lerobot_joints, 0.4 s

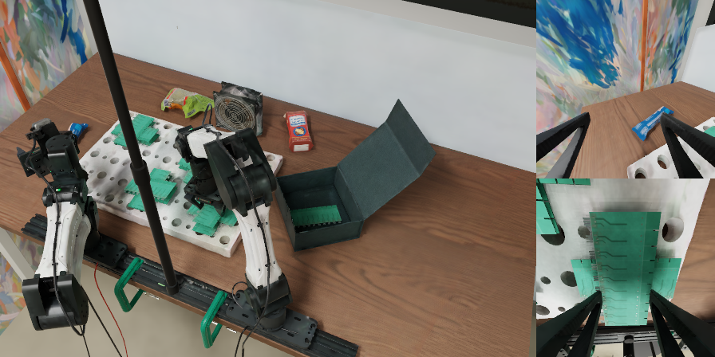R joints 54 107 73 -58 2 53, 202 5 72, 2 -5 -100, 0 -100 5, 59. L joints 32 1 3 -7 -37 1, 121 445 207, 36 93 -6, 93 -36 -6, 91. Camera -445 -429 1050, 61 26 -75, 40 -92 1
{"right_j1.pos": 53.5, "right_j2.pos": 107.4, "right_j3.pos": 73.4, "right_j4.pos": -57.8, "right_j5.pos": 2.3, "right_j6.pos": 52.9, "right_grip.pos": 65, "left_j1.pos": 32.3, "left_j2.pos": 1.2, "left_j3.pos": 3.2, "left_j4.pos": -7.2, "left_j5.pos": -36.9, "left_j6.pos": 0.5, "left_grip.pos": 100}

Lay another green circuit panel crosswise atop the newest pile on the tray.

{"right_j1.pos": 54.6, "right_j2.pos": 107.7, "right_j3.pos": 72.8, "right_j4.pos": -57.6, "right_j5.pos": 1.7, "right_j6.pos": 52.9, "right_grip.pos": 53, "left_j1.pos": 32.3, "left_j2.pos": 1.2, "left_j3.pos": 3.2, "left_j4.pos": -7.2, "left_j5.pos": -36.9, "left_j6.pos": 0.5, "left_grip.pos": 100}
